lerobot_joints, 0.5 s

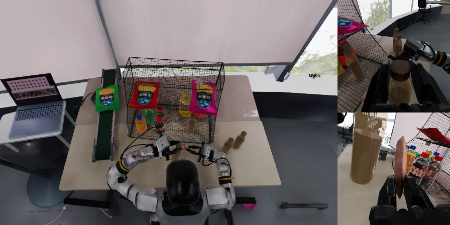R joints -10 -25 -4 -12 20 -2 68, 267 -57 145, 32 95 -1, 91 -31 27, 10. L joints -47 58 -4 -40 -92 52 -9, 232 -8 259, 28 -94 -18, -96 -28 0, 26. Camera -156 47 1129, 55 -1 -83, -4 -100 -1
{"right_j1.pos": -10.3, "right_j2.pos": -25.3, "right_j3.pos": -3.7, "right_j4.pos": -11.7, "right_j5.pos": 20.4, "right_j6.pos": -1.6, "right_j7.pos": 67.6, "right_grip.pos": 13, "left_j1.pos": -46.7, "left_j2.pos": 58.4, "left_j3.pos": -4.3, "left_j4.pos": -39.7, "left_j5.pos": -92.4, "left_j6.pos": 52.4, "left_j7.pos": -8.7, "left_grip.pos": 32}

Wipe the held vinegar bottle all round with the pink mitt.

{"right_j1.pos": -16.9, "right_j2.pos": -30.6, "right_j3.pos": -4.1, "right_j4.pos": -18.8, "right_j5.pos": 28.9, "right_j6.pos": 6.6, "right_j7.pos": 73.7, "right_grip.pos": 0, "left_j1.pos": -48.4, "left_j2.pos": 56.9, "left_j3.pos": -7.8, "left_j4.pos": -28.9, "left_j5.pos": -75.1, "left_j6.pos": 48.9, "left_j7.pos": -44.5, "left_grip.pos": 0}
